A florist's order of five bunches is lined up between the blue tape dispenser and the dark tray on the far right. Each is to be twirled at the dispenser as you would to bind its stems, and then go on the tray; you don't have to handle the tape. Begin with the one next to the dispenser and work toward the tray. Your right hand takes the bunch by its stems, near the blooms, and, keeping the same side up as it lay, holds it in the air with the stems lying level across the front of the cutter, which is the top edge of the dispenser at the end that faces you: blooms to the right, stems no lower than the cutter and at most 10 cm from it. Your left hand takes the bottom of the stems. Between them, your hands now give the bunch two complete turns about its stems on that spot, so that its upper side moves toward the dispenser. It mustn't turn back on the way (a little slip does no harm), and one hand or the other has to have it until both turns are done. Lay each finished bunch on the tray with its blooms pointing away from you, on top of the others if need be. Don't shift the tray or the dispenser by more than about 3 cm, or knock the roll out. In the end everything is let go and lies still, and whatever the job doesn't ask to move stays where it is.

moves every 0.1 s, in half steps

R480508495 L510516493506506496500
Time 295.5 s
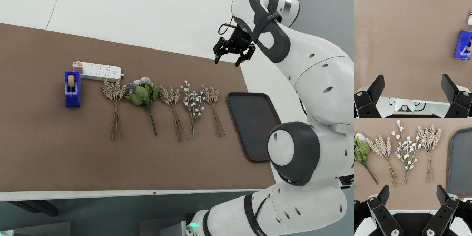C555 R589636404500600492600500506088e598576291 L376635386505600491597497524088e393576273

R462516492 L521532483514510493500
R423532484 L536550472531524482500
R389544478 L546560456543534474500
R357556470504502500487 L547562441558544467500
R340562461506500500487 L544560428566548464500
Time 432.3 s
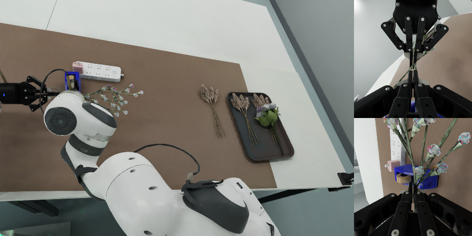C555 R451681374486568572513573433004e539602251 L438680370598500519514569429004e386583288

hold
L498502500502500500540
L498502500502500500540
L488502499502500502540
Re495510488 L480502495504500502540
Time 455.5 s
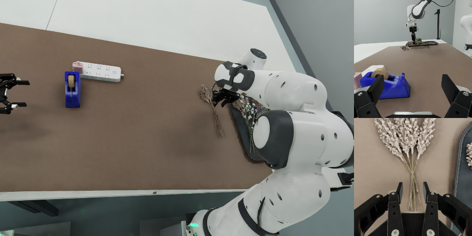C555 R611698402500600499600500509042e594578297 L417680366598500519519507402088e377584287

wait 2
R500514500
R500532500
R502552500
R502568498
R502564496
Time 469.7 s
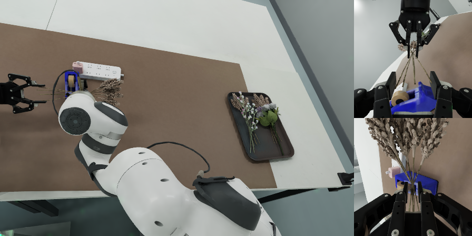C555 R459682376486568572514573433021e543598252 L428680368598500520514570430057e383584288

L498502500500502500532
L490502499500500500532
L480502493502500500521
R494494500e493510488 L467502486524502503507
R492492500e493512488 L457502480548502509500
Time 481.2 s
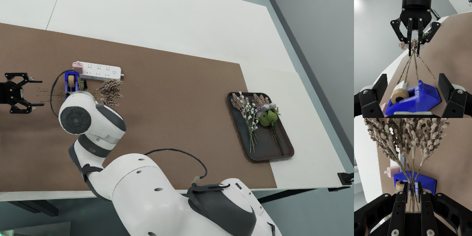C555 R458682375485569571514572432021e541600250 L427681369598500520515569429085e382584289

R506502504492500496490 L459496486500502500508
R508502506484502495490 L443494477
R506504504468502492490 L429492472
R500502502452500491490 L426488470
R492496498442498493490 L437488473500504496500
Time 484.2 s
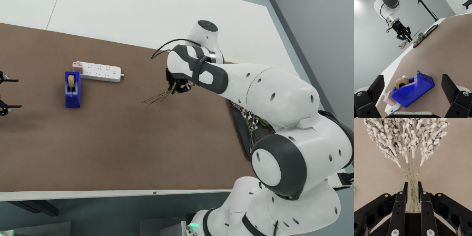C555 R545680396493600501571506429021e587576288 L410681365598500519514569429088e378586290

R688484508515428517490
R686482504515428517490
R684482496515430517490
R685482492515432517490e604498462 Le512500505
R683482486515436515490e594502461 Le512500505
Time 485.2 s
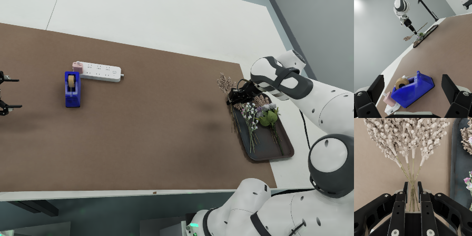C555 R620681392473596502596527510021e620575280 L411681365598500519514569429088e379586291

R681474446506474508490e566512464
R683474444504482504490
R681494444502490502490
R677514446
R641558456
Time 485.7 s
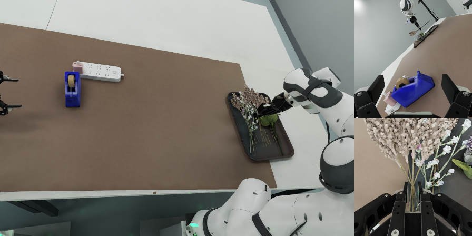C555 R651682382471596502594528519021e627577277 L410680365598500519514569429088e379586291

R604594470
R555604491
R526602507
R511580515
R511558515
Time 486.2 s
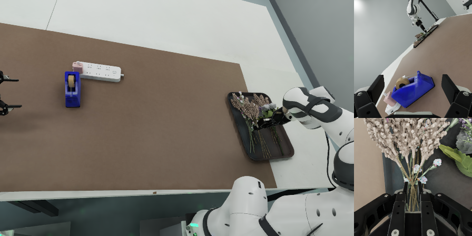C555 R662702377469595500593530522021e641583278 L411680365598500519514569429088e380586291

R517530515502506498490
R521510513500508496490 Le510500505
R523498513500508496490 Le510500505
R523494511500506494490
R523494511500506494490
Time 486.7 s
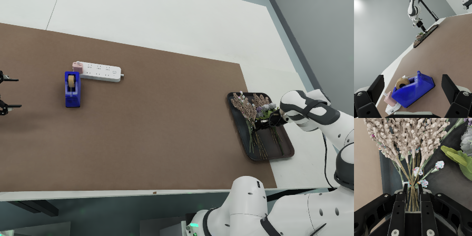C555 R661705377468595500592531523021e644585279 L411680365598500519514569429088e381585291

R523494511500506496490
R519494511500506498490
R513494511
R506494508
R500496504
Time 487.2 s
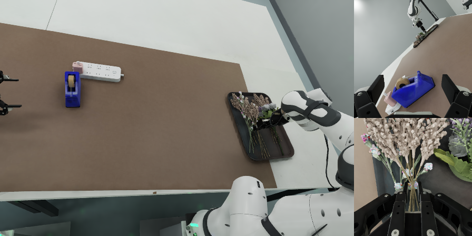C555 R665705379471596501594528520021e646586278 L411680365598500519514569429088e381585291

R498496500
R498496496
R498496492
R500498492
R500498492
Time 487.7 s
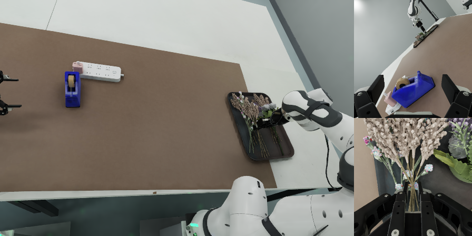C555 R664704379470595502593530520021e647587278 L411680365598500519514569429088e381585291

R500500494
hold
hold
hold
R500500498500500498517
R500500498498500498517
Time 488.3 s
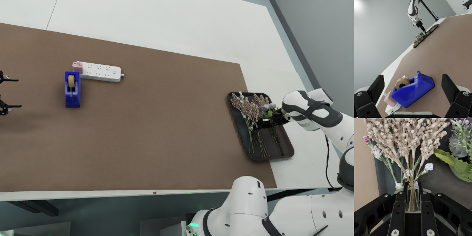C555 R664704379469595501593530520024e647587278 L411680365598500519514569429088e381586291

R500500498500500498517
R500500498500500498510
R500478498
R500458498
R502416496
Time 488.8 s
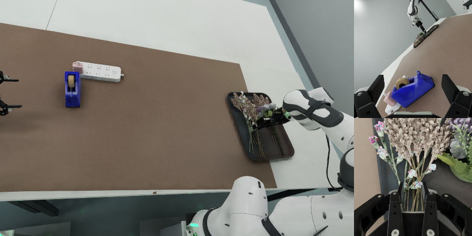C555 R664701379470595502593529521038e646586277 L411681365598500519514569429088e381586291

R502382494
R502358496498502500516
R500350496498500498517
R498374496498498498524
R496400496500496498512e444474497
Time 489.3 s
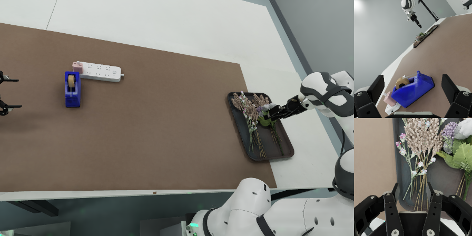C555 R665677379471596501594528518058e636580273 L411681365598500519514569429088e381586291

R496442498500496500508e466484500
R492472500
R492492502504498506500
R490498501504498506500
R488498503504498506500
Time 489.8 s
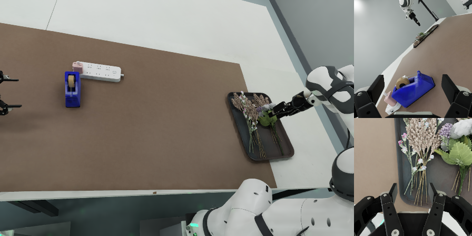C555 R666672378472596500594527518062e633579273 L410680365598500519514569429088e381586291

R486498503504496506500
R490500501
R494502500
hold
R500504498
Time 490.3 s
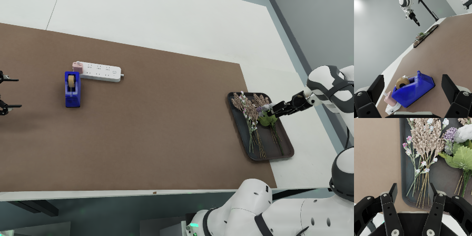C555 R664671379470595502593530521062e633579273 L410680365598500519514569429088e381586291

R502504496
R502502498
hold
hold
hold
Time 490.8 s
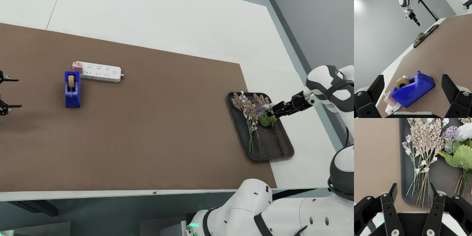C555 R664671379470595501594529520062e632578273 L410680365598500519514569429088e381586291

hold
hold
hold
hold
hold
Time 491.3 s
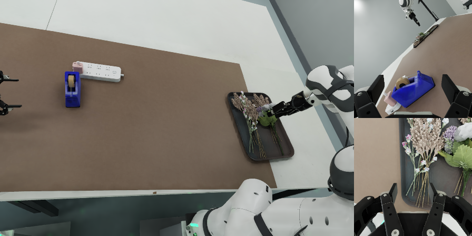C555 R664671378470596501594529520062e632578273 L410680365598500519514569429088e381586291

hold
hold
hold
hold
hold
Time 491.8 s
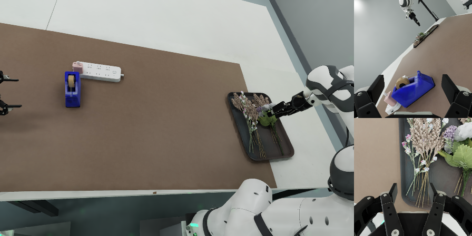C555 R664671378470595501594529520062e632578273 L410680365598500519514569429088e381586291

done
